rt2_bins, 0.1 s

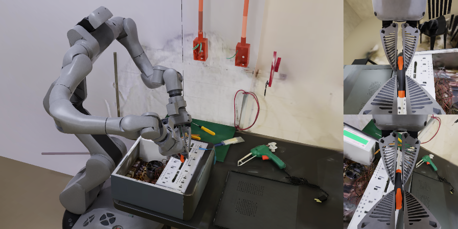R 525 -268 252, 21 54 -81, 91 19 36, 19. L 514 -227 252, 39 -60 -70, -92 -19 -35, 18. Camera 909 -1460 1325, -28 77 -56, 94 34 0

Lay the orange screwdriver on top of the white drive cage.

0 128 128 128 128 128 128 239 127 127 128 128 128 128 240
